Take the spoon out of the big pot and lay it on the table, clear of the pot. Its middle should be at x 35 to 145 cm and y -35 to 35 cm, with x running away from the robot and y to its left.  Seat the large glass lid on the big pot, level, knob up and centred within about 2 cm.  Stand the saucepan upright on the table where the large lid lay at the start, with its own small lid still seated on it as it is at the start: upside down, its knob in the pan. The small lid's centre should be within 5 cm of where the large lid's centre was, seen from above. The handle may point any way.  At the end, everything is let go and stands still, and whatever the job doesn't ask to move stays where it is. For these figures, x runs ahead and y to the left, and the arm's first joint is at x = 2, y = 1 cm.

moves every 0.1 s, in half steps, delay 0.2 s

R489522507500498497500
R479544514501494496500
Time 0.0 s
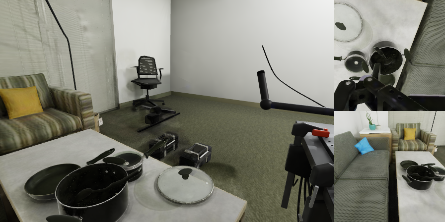C515 R523468353476597493456483412089e646373313

R464566522502492494500
R455582528503488493500
R448588533502488491500
R456562526501490493500
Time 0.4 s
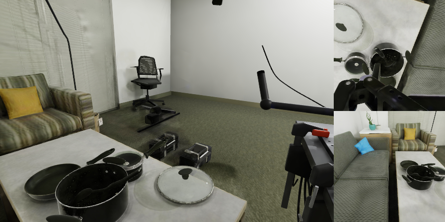C515 R522472354478597493457484411089e643372314

R453558529501490493500
R449560531502488494500
R444570535502486494500
R455556528501490496500
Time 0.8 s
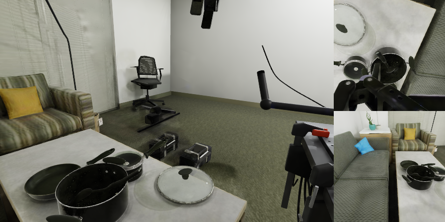C515 R517485357483598493460486409089e628369320

R451560530502490494500
R448564530502488494500
R442572533502488494500
R453558529501490496500
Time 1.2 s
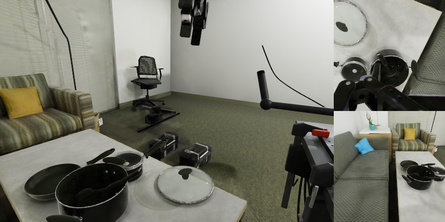C515 R512494360487599493464488408089e615369325

R452564531502490494500
R448566533502488494500
R443574536502488494500
R452558531503490497500
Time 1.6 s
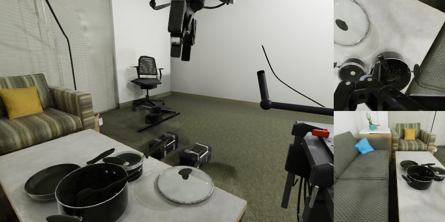C515 R508504363491599492467490406089e603371329

R451564532504490495500
R448568533504488495500
R444576537503488493500
R454560532504490495500
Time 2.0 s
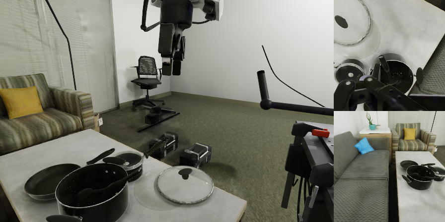C515 R503514366495600492471491405089e591375333

R451564535504488495500
R450568537505488494500
R445576540505486494500
R454560535504488495500
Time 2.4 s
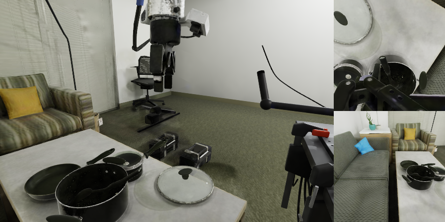C515 R497523369498600493475492404089e580381337

R453566536504488495500
R452568538505488494500
R446576541505488494500
R457560535505490494500
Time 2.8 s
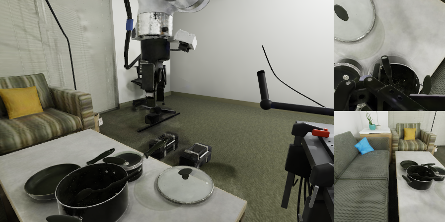C515 R492533372502600493479494402089e571389341

R455566533503488493500
R455570533503488493500
R451576535502486491500
R461560530502490491500
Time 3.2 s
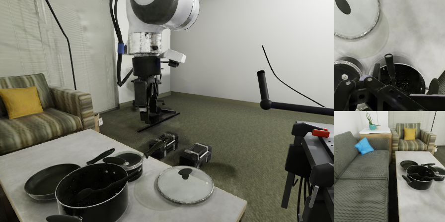C515 R487543376505600495483496402089e563397344

R462566528503488490500
R462570528503488490500
R459578529503486490500
R467562525503488490500
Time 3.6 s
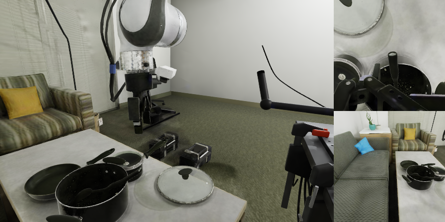C515 R482554378508600496487497401089e556407346

R468564523503488490500
R471558520503488490500
R472556519503490490500
R475550518503490493500
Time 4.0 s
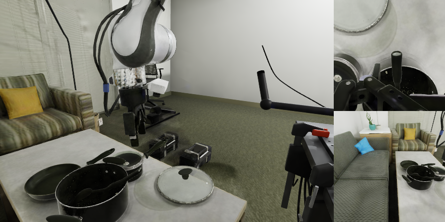C515 R479564380511599497491498400089e551417347

R478542518503490493500
R482528516502492494500
R485520516502492494500
R486516514502494494500
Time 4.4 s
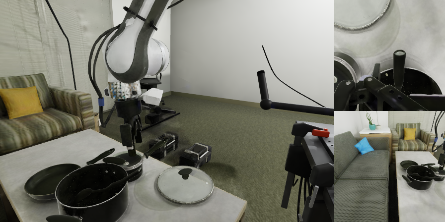C515 R476572381514599498494498400089e548426348

R490514512502494494500
R490516512502494494500
R491516511503492493500
R491516511503492493500
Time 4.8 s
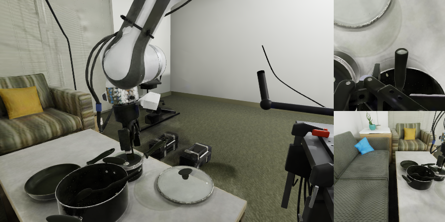C515 R475575381514599498495498400089e546430348

R491512511502494494500
R494506511504494495500
R496500512503496497500
R497496510503496497500
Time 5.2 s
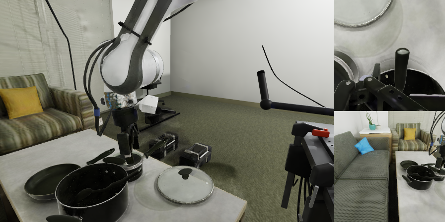C515 R474578381516599498496499400089e546433348

R497494510
R497494510
R498496509
R499498504
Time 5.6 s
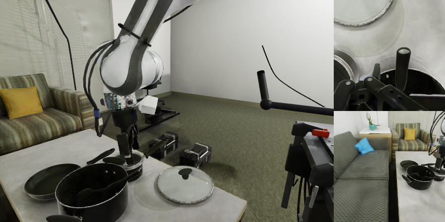C515 R474578382516599499497499400089e545434348

hold
hold
hold
hold
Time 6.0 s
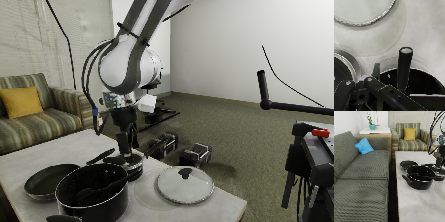C515 R473577383517599500498500400089e545434348

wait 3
R499524502
R496550502500498500500
R496548502
R495558503
R492558504500498500500
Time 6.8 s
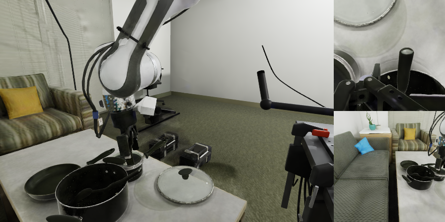C515 R474580383518598500499500400089e545436348

R488554506
R488550506
R488540506500498503500
R489532504
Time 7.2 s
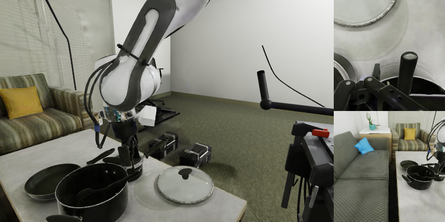C515 R474588383519598500500500400089e544444348

R491526505
R492522504
R492522504
R495522503
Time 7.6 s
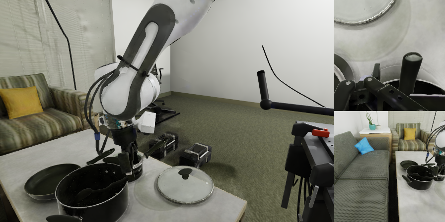C515 R473593383519598500501500400089e544449348

R495520503
R495514503
R493510505
R493506505
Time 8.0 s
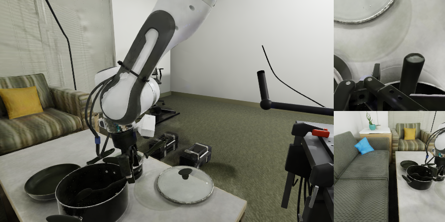C515 R473595383519598501501500400089e544451348

R495504503
R496504505499500502460
R497502503499500502460
R497502503499500502460
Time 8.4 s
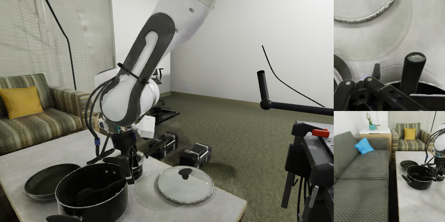C515 R473596383518598501501501400088e544452348

R500502503499502502460
R500502500499502502460
R498502499499500502460
R498500496499500502460
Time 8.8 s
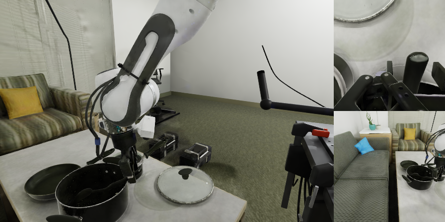C515 R473597384518598501501501400054e544453349

R497500495499500502460
R497500495499500502469
R497500497499500502473
R498500499500500500473
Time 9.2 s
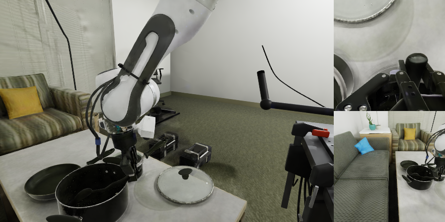C515 R473597383518598500501500400027e544453349

R499500502500500500473
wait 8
R508486499499500504490
R518474499501500508490
R528458500500500513490
R542440495499500514490
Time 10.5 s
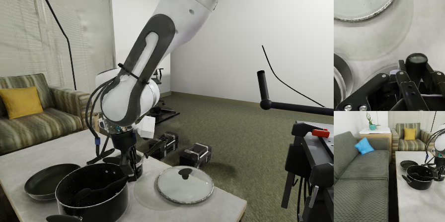C515 R472597384517599500501500400027e544452349

R553424491497500516490
R561412488496500517490
R572406484498502519490
R578404480498502519490
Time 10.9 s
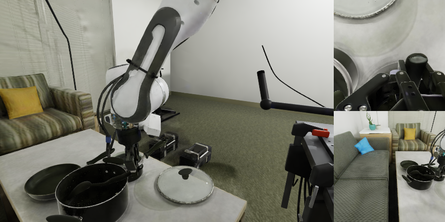C515 R474593385508600501501501400027e545445351

R580418474496498517490
R578432470496492517490
R567450471495478516490
R558464475493468515490
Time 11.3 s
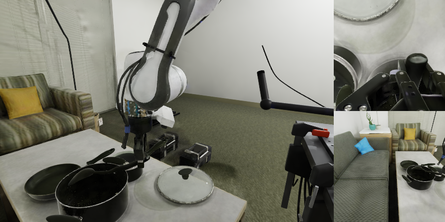C515 R479584385498600501503501400027e549432355

R548472479494458513490
R541478484494454513490
R538482484494452513490
R537486483494450513490
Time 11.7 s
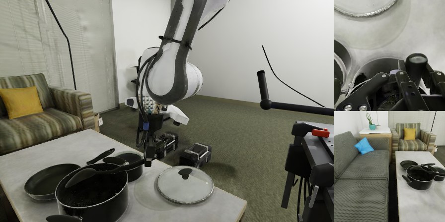C515 R484582382491600496519498402027e554426361

R532492482494450513490
R529498483494450513490
R526506480496450515490
R525512479494450513490
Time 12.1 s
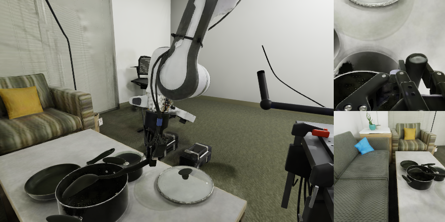C515 R487581381486599490544497410027e560426370

R525518479493450515490
R523520478493450515490
R526544477495464509490
R526570477496476505490
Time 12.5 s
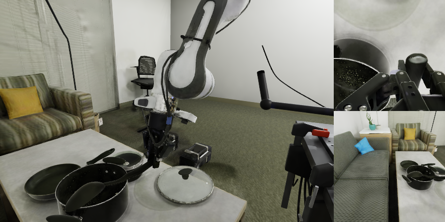C515 R489583379483597484566499425027e566429378

R523588475497486500490
R512600476497490500490
R507608485500492500490
R505612494502494501490
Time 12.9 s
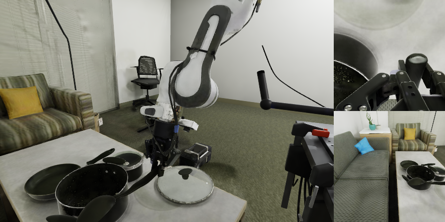C515 R492591377482596479575499434027e569437383

R504588498503494500490
R503590500504494501490
R500586500506494499490
R501584498506494499490
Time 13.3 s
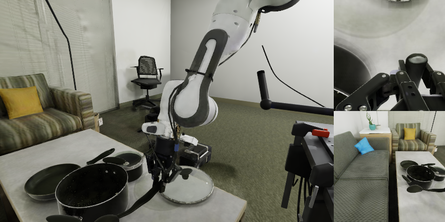C515 R493604376482596477577498436027e568449384

R503574497506494499490
R505566497504494498490
R504556498504496498490
R506548499504496498490
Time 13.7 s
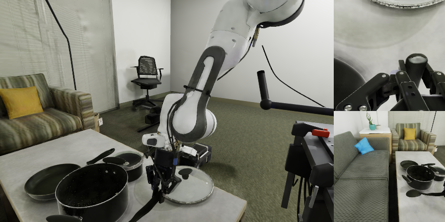C515 R492614376482596477578499437027e567459383

R507540498504496498490
R508536496503496497490
R508532493504496495490
R509530492504496495490
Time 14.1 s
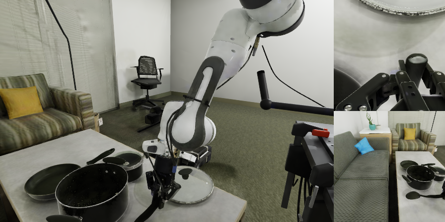C515 R492620377481596477578500437027e567465382

R510530490504494495490
R510528490502494494490
R512522492502494494490
R513516493502496494490
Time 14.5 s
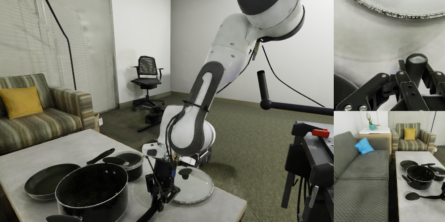C515 R491623377481596478578501437027e567468381

R513512493502496494490
R515510491502496494490
R513508490502496494490
R512506492501496496490
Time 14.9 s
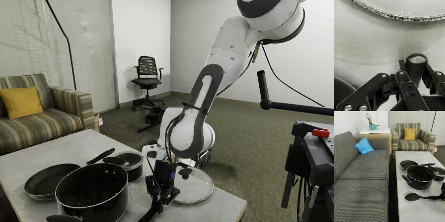C515 R491624377481596478578501437027e567470380

R509504495
R507500498
R504498501e494494495
hold
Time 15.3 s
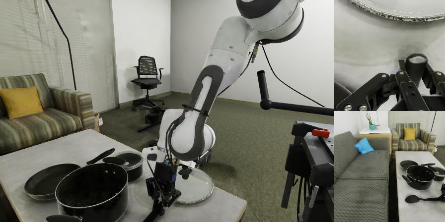C515 R493626376483596478579500439027e566470379

hold
R497494500
R500494500
R500494500
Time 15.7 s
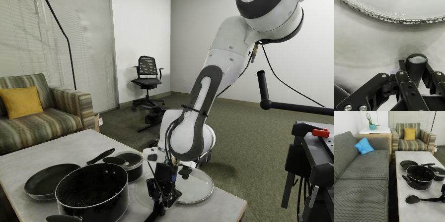C515 R493626376483596478579500439027e566470379

R502494501
R502496501
R503496500
R503498497
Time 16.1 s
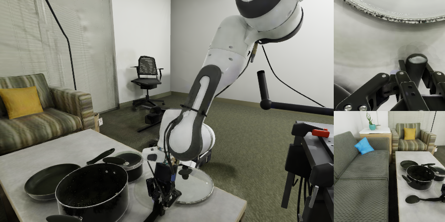C515 R493626376483596478579500439027e565470378

R503498497
R503498497
hold
hold
hold
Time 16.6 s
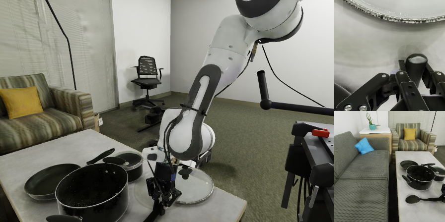C515 R493626376483596478579500439027e565470379

hold
hold
hold
R500500500500500500528
R500498500500500500528
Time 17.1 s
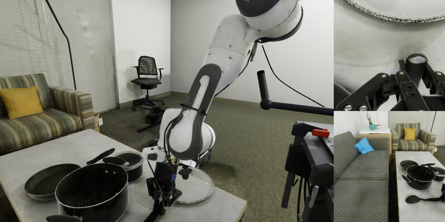C515 R493625376484596478579499439027e565469379

R500498500500500500528
R500496500500500500526
R500484500500500500518
R500470500500500500509
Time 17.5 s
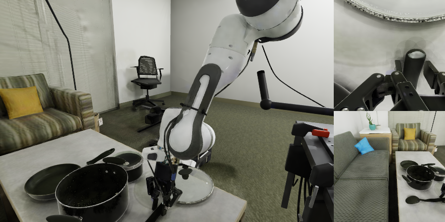C515 R493625376484596478579500439041e565469379

R500434500500504500500
R502402501499508502500
R509372508499516502530
R520354513496522502530
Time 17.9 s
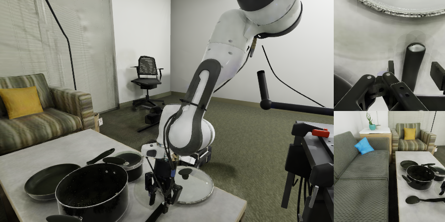C515 R492621376483596478580500439055e565464379

R540372530496524502527
R554398541493524502519
R560424546493524502510
R560452553493522505500
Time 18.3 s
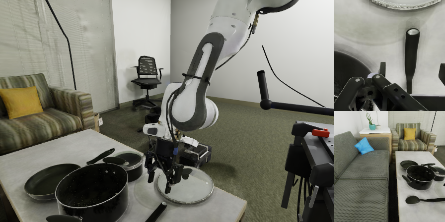C515 R494603380481596480574501433079e567448383

R556472558495522506500
R550484559495520506500
R545490562495518506500
R543492565495516509500
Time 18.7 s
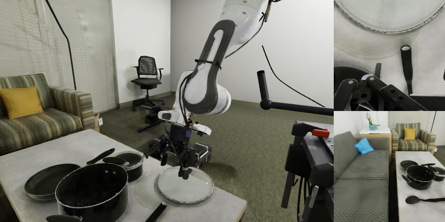C515 R505597390479596481566499425086e576440389

R540492568495514509500
R535492564495514509500
R529494557497512507500
R521496545497508507500
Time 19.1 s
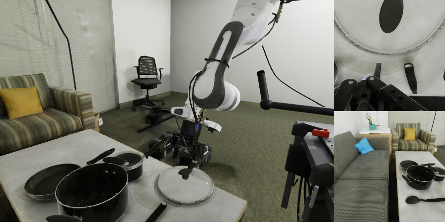C515 R515596401476595482559499420086e585440394

R511498534497506507500
R504498527495504506500
R497500516495504506500
R494502513495502506500
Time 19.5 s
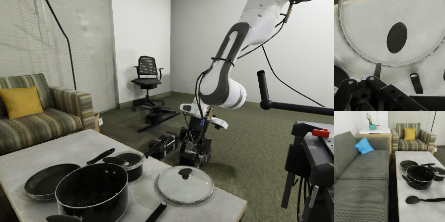C515 R521596409474595483555500416086e592439397

R494502511496502505500
R494502511496502505500
R494504511496502505500
R494504513496502505500
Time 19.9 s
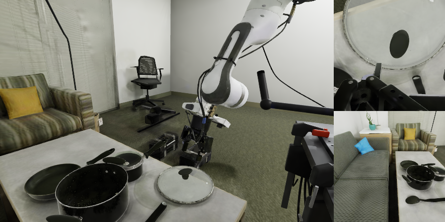C515 R523595412473595484553500415086e595439398

R496504515495502506500
R493504512495500506500
R488504508495500506500
R485504503496500505500
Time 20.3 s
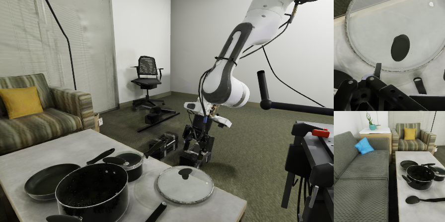C515 R524595413473595484552501415086e596439399

R482506501496500505500
R480506499496500505500
R480506499496500505500
R483506502
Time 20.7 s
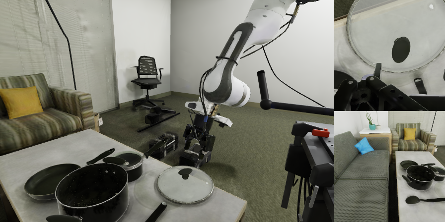C515 R525595414473595484552500414086e597439399

R491508505
R495508506
R498506506
hold
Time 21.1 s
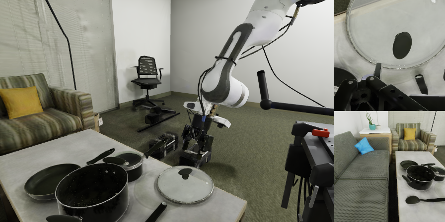C515 R523595414471594483551500414086e598441399

hold
hold
hold
hold
